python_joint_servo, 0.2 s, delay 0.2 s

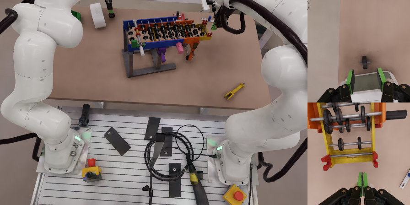R joints -3 -2 12 -119 11 119 -97, 533 -284 155, -1 18 -98, 98 21 3, 0. L joints -18 34 10 -80 -6 115 68, 705 263 76, 0 0 -100, -97 -25 0, 46. Camera -258 -27 1010, 40 1 -92, 6 -100 1
right.servo_j([-0.049, -0.035, 0.216, -2.086, 0.199, 2.079, -1.696])
right.gripper.move(0.000)
left.servo_j([-0.314, 0.590, 0.170, -1.397, -0.113, 2.012, 1.187])
left.gripper.move(0.046)

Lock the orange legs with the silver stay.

right.servo_j([-0.145, 0.325, 0.168, -1.798, 0.583, 2.125, -1.840])
right.gripper.move(0.026)
